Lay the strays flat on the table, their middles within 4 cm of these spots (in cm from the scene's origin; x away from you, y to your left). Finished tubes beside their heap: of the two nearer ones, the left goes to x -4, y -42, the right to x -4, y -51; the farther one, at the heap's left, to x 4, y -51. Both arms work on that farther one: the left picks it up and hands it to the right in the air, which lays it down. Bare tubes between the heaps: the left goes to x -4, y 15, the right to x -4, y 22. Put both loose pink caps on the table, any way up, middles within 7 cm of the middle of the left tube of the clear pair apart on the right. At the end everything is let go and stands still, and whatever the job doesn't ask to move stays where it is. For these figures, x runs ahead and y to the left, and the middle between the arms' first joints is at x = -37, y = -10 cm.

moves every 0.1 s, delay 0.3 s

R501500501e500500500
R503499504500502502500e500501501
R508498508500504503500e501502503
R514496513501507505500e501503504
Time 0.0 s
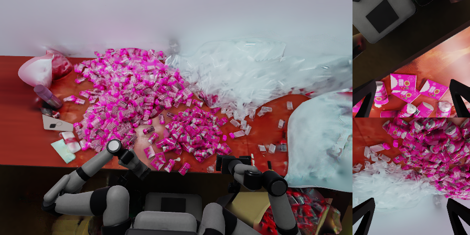C563 R555699301501583556400499504089e592696214 L449751298502600498420503560089e386689257

R519495517502509506500e501504505
R523496521501510508500e501505507
R527496523501512510500e501505509
R530496525501513511500e501506510
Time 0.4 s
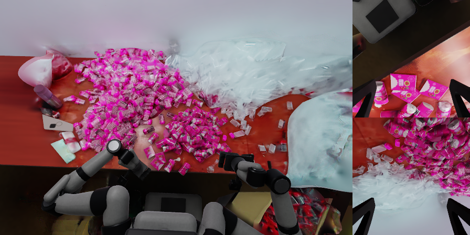C563 R559698304501583556401494511089e592696215 L449751298502600498420503560089e386689257

R532499527501514512500e501507511
R534503529500515512500e501507513
R535506529500516512500e500507514
R534510530499516513500e500507516
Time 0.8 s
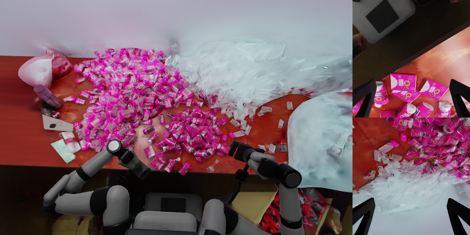C563 R572699313500583556406480528089e592699219 L449751298502600498420503560089e386689257

R532515531498516513500e500507518
R530520531497515512500e499507520
R526525531496514512500e498506521
R522529531495514511500e498505522
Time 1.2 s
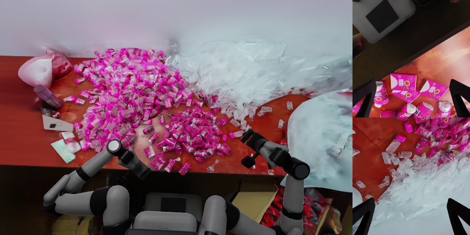C563 R587704325497584554421465550089e593702225 L449751298502600498420503560089e386689257

R516532530494513510500e497504523
R509534529493511508500e496503525
R504537528492510506500e495502525
R498537527492509505500e494500525
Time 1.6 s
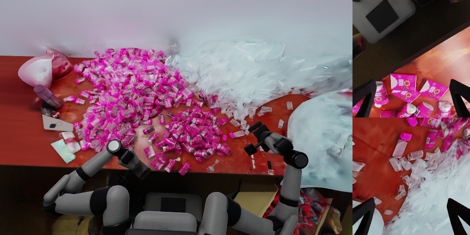C563 R597718336494588547440459568089e592704233 L449751298502600498420503560089e386689257

R494537525492507503500e494499525
R489536522492506500500e493497525
R486533520492504498500e493496524
R485530517492503497500e492494524
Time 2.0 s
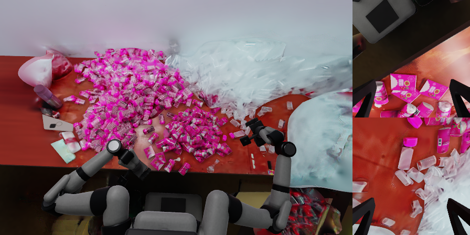C563 R599734345492593537453464580089e591706242 L449751298502600498420503560089e386689257

R486527515493502496500e492493523
R486523514494501494500e492493521
R487521511495500493500e492492519
R487517510496499493500e493492517
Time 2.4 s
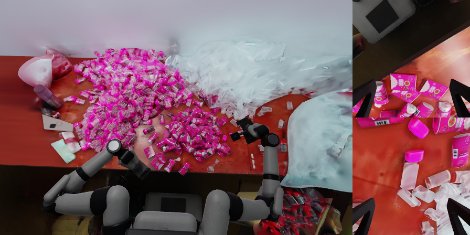C563 R594753352495598521458479588089e588704253 L449751298502600498420503560089e386689257

R491513508496499493500e493492516
R493510507497499493500e494492514
R495507507498499493500e495493511
R496504505499498494500e496495508
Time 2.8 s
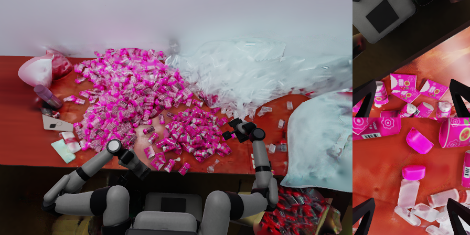C563 R589763355503599512457490590089e586702259 L449751298502600498420503560089e386689257

R497502504500499496500e497496505
R499500504e499497503
R501500503e499498502
R501498502
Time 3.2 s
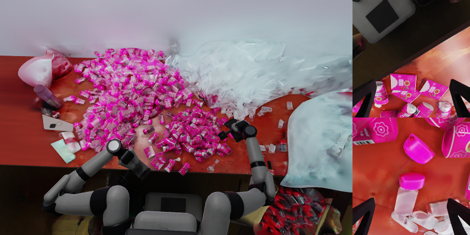C563 R586768356513599507455500589089e583700264 L449751298502600498420503560089e386689257

hold
hold
hold
hold
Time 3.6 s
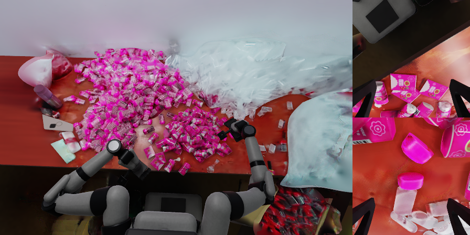C563 R586768357513599507455500589089e583699265 L449751298502600498420503560089e386689257

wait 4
R501509499500499499470
R501519498500499499470
R498526497499499501484
R495529497
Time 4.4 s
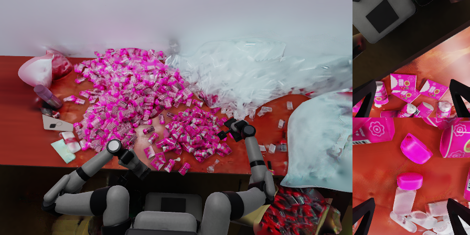C563 R586768357514599508455500589082e583699265 L449751298502600498420503560089e386689257

R495524497
R495516497
R496507498500499500470
R497504498500500500470
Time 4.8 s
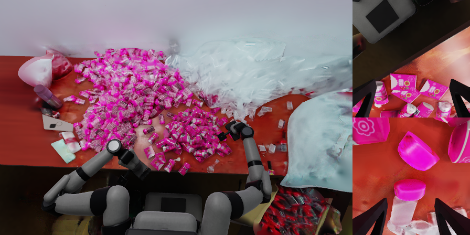C563 R588775358515598508455499589058e581701266 L449751298502600498420503560089e386689257

R497505497499500501483
R499504497499500501492
R498503498499499501492
R499503498499500501492
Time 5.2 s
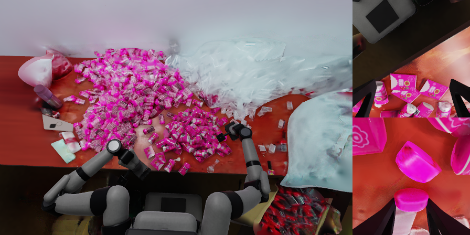C563 R587778357515599508455499589037e580703266 L449751298502600498420503560089e386689257

R499483498
R499463498
R502469500
R505485503
R503496502
hold
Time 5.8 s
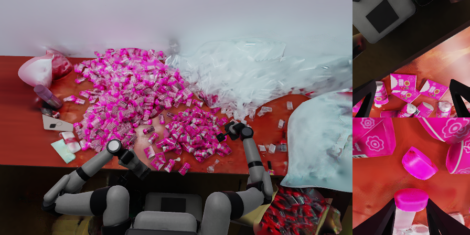C563 R585772356513599507454500589037e582701265 L449751298502600498420503560089e386689257

hold
hold
hold
hold
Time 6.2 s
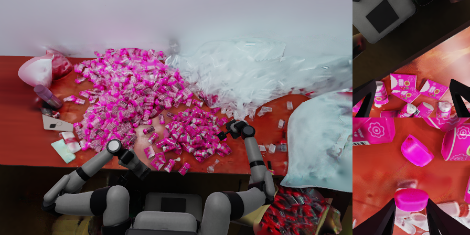C563 R586769357514599508454500589037e583699265 L449751298502600498420503560089e386689257

R511495496500502500490
R522492492500504500490
R535494490500510498490
R536499489500513499490
R531505487500514500490
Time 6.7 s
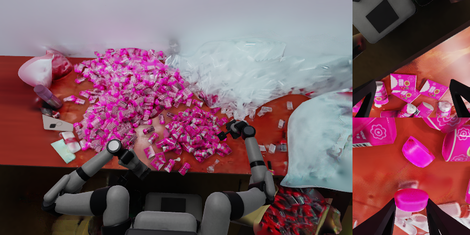C563 R587769356513599507455500589037e584699264 L449751298502600498420503560089e386689257

R531507487500516500490
R533508487500517499490
R532507489500517500490
R532508489500516500490
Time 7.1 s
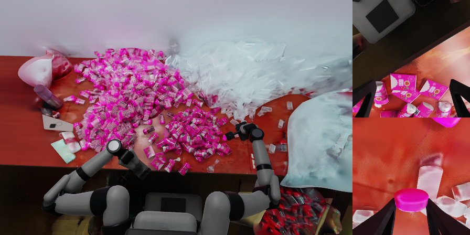C563 R600768351515599505472500596037e587697261 L449751298502600498420503560089e386689257

R532509489500514500490e501497501
R527514490500510500490e498499503
R525515492500507499490
R512508499
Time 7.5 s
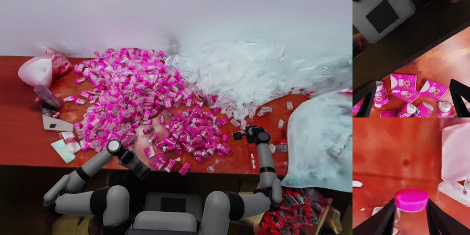C563 R611771347516599501493500600037e587698259 L449751298502600498420503560089e386689257

R501505503
R499504506
R500503504501498500517
R499501502501499500517
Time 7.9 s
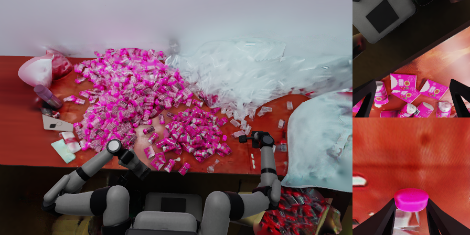C563 R621778341516599497506502600037e586699260 L449751298502600498420503560089e386689257

R499500502501499500513
hold
hold
hold
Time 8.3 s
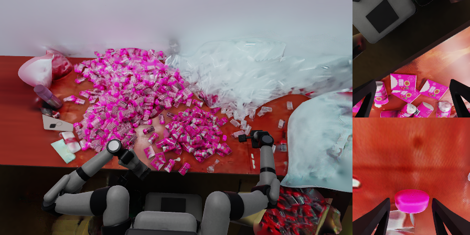C563 R621778343516599498505501600052e586699261 L449751298502600498420503560089e386689257

hold
R501480500
R501460500
R505468499
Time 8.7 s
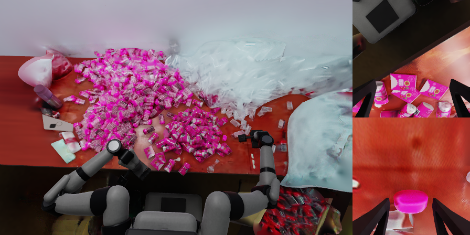C563 R621778343516599499505501600053e586699261 L449751298502600498420503560089e386689257

R507486499
R501500498
R499503497
R498502498
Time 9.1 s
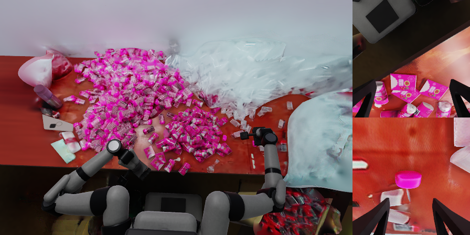C563 R621768344517599501504499600053e589695258 L449751298502600498420503560089e386689257

R498502498
R499502498
R499502499
hold
hold
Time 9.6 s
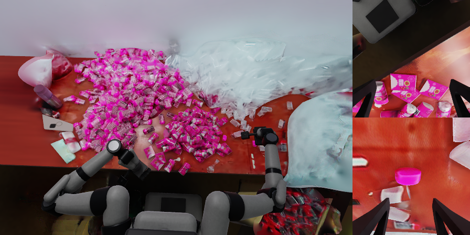C563 R621767344517599500504499600053e589694258 L449751298502600498420503560089e386689257

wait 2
R487501504501501503500e499503501
R453503514502502509500e495511502
R412503521502503518500e490520504
R387500522502503524500e486526505
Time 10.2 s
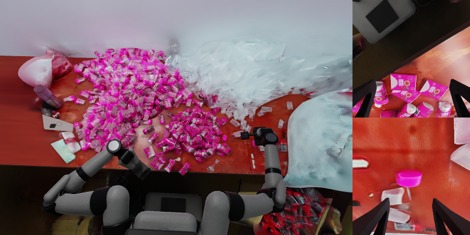C563 R621768344516599500504499600053e589695258 L449751298502600498420503560089e386689257

R397494512500502522500e487523503
R432494503499501515500e491516501
R473496501500501506500e497506500
R498500500
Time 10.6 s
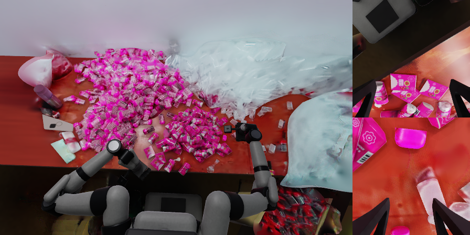C563 R586768352491600502510499599053e585702260 L449751298502600498420503560089e386689257

R503499500
R503499500
R503499500
R503499500
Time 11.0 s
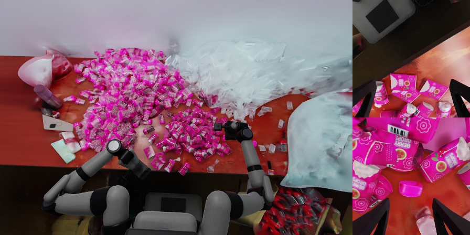C563 R574767353482598502511500599053e583705260 L449751298502600498420503560089e386689257

R501500500
R501500501
hold
hold
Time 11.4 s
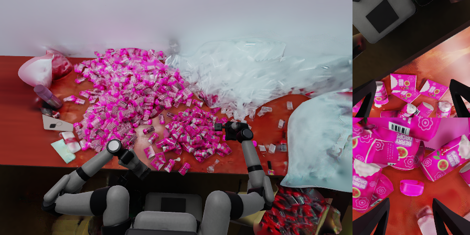C563 R574767352482598501511501599053e583705260 L449751298502600498420503560089e386689257

R500510502
R501521502500502500500
R500527502
R497527501e494502505
R496521499e497498505
R498510500
R499501504501499501476
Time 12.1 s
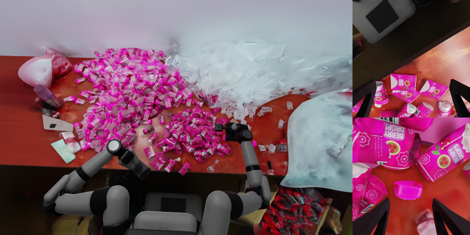C563 R576774353482598502515500599053e582707261 L449751298502600498420503560089e386689257

R498499504501499501476
R498499502501499500487
R498498502501499500492
R499499502501499500492
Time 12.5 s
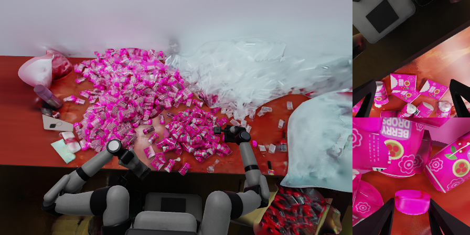C563 R575780352482598501514502599039e581707262 L449751298502600498420503560089e386689257

R499499502501499500492
R499479501
R500459501
R502468501
R507487501
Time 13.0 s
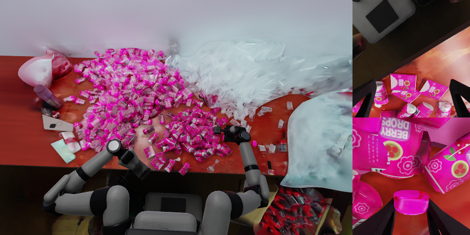C563 R575779352481598502513501599037e581707262 L449751298502600498420503560089e386689257

R503500498
R501503497
R501503497
R500502498
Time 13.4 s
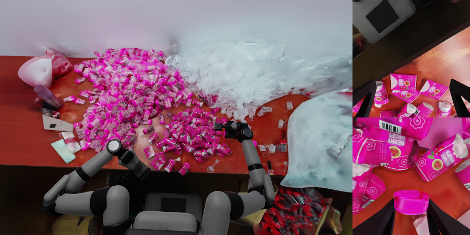C563 R574768354482598504512498599037e584703261 L449751298502600498420503560089e386689257

R500502498
hold
hold
hold
hold
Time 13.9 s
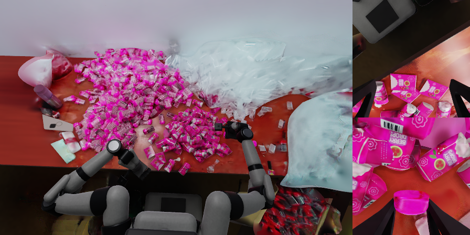C563 R575768354482598503512499599037e584703261 L449751298502600498420503560089e386689257

R513500494500499500490
R526499488500498499490
R536499485500494497490
R536498486501491497490
R534498486502489497490e512481492
R535500485501488496490e511481494
R536499485501486495490
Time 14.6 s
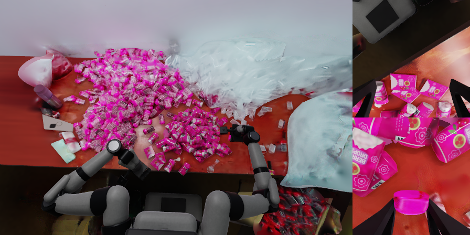C563 R583769348483598500506501600037e587700257 L449751298502600498420503560089e386689257

R533496489502485495490
R533497488502484495490
R537497488502485494490
R536497489503486495490
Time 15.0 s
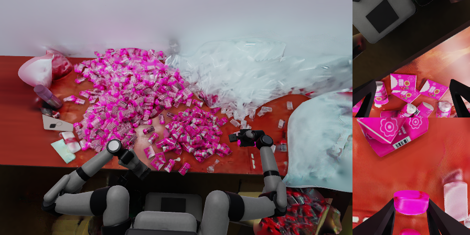C563 R596770340487599498488500599037e591695255 L449751298502600498420503560089e386689257

R533498489503486496490
R533501489502488496490
R532503490502490496490
R523511493502492498490
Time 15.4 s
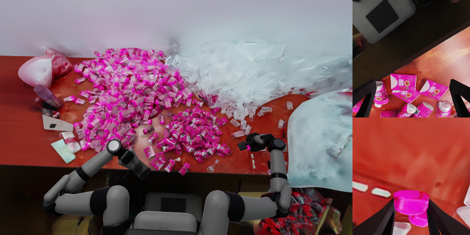C563 R609771334494600498467500594037e591693254 L449751298502600498420503560089e386689257

R517519495501494500490
R506517500501497501490
R493511506
R492501510503498501517
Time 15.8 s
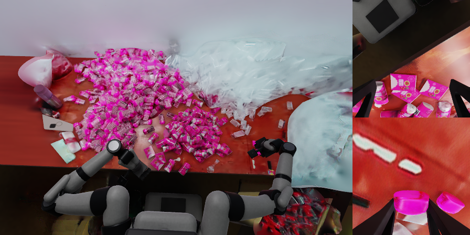C563 R623774327500600498455502590037e590694257 L449751298502600498420503560089e386689257

R498497506502499501517
R500498502501500500512
R499497503
R499497503
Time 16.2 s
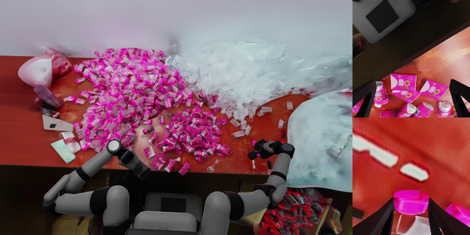C563 R623779327499600499454501589046e587697262 L449751298502600498420503560089e386689257

hold
R501487499e506493495
R499475500e512487488
R504460501500500499512
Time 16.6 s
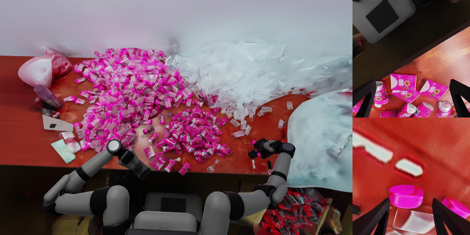C563 R623778329499600501454499589052e587696261 L449751298502600498420503560089e386689257

R506453499500500499512
R504452499500500499507
R503451500
R503470500
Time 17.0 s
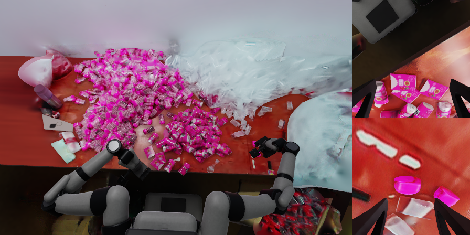C563 R622768328498600500454499589060e591691257 L449751298502600498420503560089e386689257

R502488501
R498500501
R498503499
R497503500
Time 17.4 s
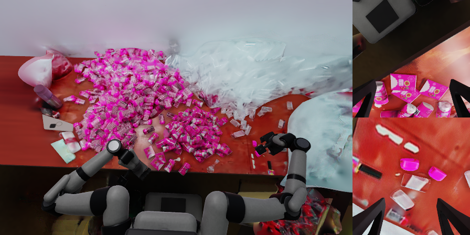C563 R624752329499600500453499589064e595681253 L449751298502600498420503560089e386689257

R497502500
R498502500
hold
hold
hold
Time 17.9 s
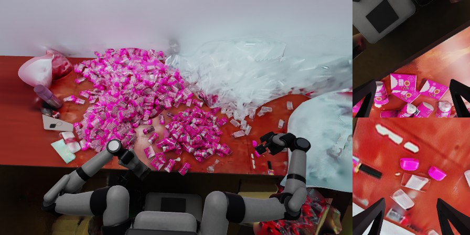C563 R624752329499600500454500589064e594681253 L449751298502600498420503560089e386689257

hold
L500501503e501501501
L500503513501497499500e503503505
L500506526502494498500e505505510
L502509537502492497500e509507516
L505510546502490496500e513507522
